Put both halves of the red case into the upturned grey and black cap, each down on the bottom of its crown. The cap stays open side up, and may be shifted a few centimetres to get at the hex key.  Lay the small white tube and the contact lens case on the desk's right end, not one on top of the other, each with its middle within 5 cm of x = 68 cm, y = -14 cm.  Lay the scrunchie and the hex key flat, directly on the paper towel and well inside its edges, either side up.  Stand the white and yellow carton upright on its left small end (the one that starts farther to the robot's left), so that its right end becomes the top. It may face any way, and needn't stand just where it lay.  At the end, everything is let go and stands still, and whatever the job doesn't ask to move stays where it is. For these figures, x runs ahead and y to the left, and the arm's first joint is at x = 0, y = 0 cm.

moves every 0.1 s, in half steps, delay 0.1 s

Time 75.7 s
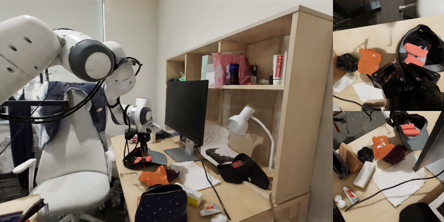C508 R469605467501600502472498596013e440479367

R435472453496496501511
R437484454496498501510
R443494461498498502511
R452500469
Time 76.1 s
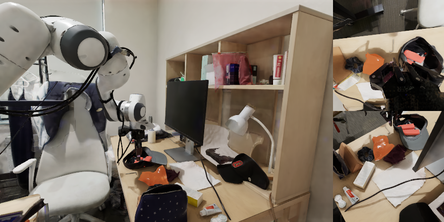C508 R461602461501600499469501595024e437473363

R460500476
R468500482
R471498488
R474496491
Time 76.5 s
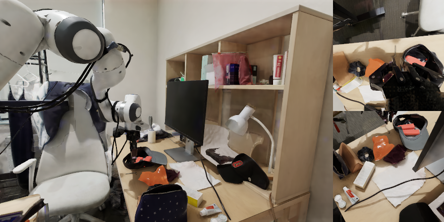C508 R456602457500600499468501595024e435470362

R474496493
R474496493502500502500
R479496496
R484496499
